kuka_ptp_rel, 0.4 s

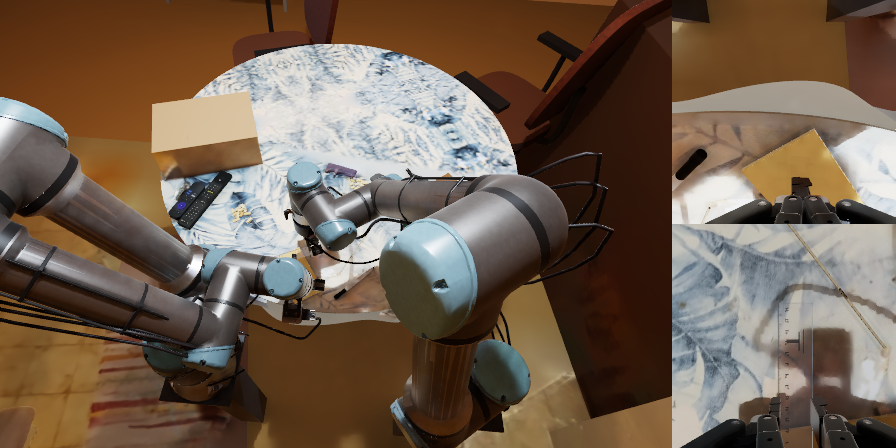R joints 126 -73 119 -136 -91 -79, 330 88 31, 1 -2 -100, -91 -42 0, 28. L joints -5 -118 160 -130 -68 -95, 217 101 39, 37 0 -93, 0 100 0, 0. Camera -177 4 952, 54 2 -84, 8 -100 3

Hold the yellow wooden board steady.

R: PTP_REL {A1 0.06, A2 0.27, A3 0.17, A4 -0.44, A5 0.00, A6 0.06}
R: GRIP(0.0)
L: PTP_REL {A1 -0.25, A2 1.54, A3 0.53, A4 -1.98, A5 -0.02, A6 -0.27}
